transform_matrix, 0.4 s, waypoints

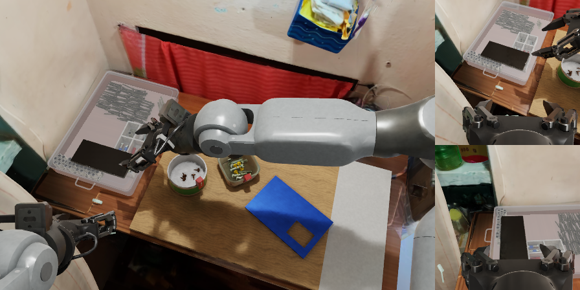R 584 112 164, 42 62 -66, 83 -56 0, 89. L 427 205 204, 56 -13 -82, -22 -98 1, 89. Camera 123 27 896, 49 -14 -86, -27 -96 0
right matrix: 0.373 0.829 0.416 0.584 0.550 -0.559 0.621 0.112 0.747 -0.002 -0.664 0.164; gripper: 0.089
left matrix: 0.801 -0.217 0.558 0.427 -0.174 -0.976 -0.130 0.205 0.573 0.008 -0.820 0.204; gripper: 0.089

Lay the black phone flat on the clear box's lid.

right matrix: 0.371 0.827 0.422 0.575 0.545 -0.562 0.622 0.100 0.752 -0.001 -0.660 0.176
left matrix: 0.802 -0.216 0.557 0.427 -0.172 -0.976 -0.131 0.205 0.572 0.009 -0.820 0.204
